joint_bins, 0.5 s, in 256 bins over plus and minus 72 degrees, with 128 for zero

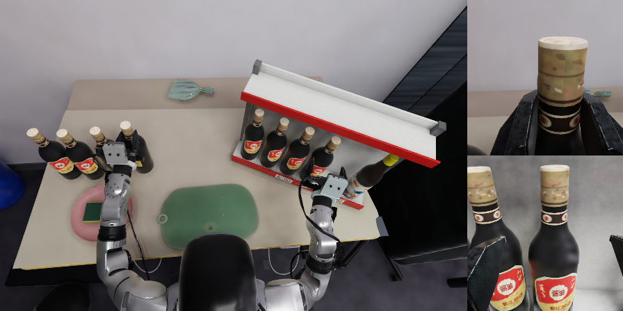R joints -18 -35 -35 -35 47 51 -22, 330 -322 229, 94 -33 5, -33 -94 0, 81. L joints -38 42 6 1 -39 22 1, 438 241 230, 99 -6 13, -6 -100 1, 27. Camera 12 15 855, 49 -10 -87, -5 -100 8

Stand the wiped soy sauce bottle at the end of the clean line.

128 128 128 128 128 128 128 255 134 124 124 135 132 120 127 0
